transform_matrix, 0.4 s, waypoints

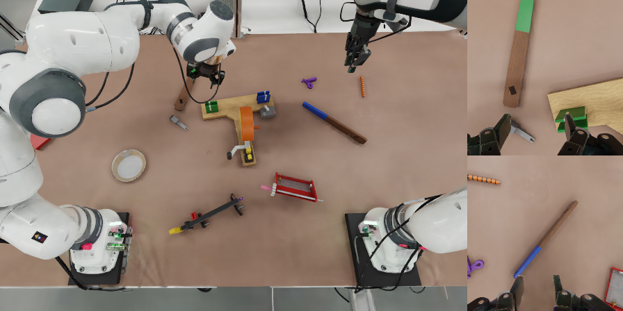R 529 -385 277, -28 -4 -96, -96 -4 28, 35. L 548 152 160, 6 29 -96, -8 -95 -29, 65. Camera -53 19 934, 35 1 -94, 0 -100 -1
right matrix: 0.051 -0.960 -0.276 0.529 -0.998 -0.043 -0.037 -0.385 0.023 0.277 -0.961 0.277; gripper: 0.035
left matrix: 0.995 -0.076 0.065 0.548 -0.092 -0.953 0.288 0.152 0.040 -0.292 -0.955 0.160; gripper: 0.065

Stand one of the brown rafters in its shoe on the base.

right matrix: 0.052 -0.960 -0.276 0.529 -0.998 -0.043 -0.037 -0.385 0.023 0.278 -0.960 0.277; gripper: 0.036
left matrix: 0.951 -0.294 0.094 0.630 -0.309 -0.891 0.333 0.226 -0.014 -0.345 -0.938 0.086; gripper: 0.066
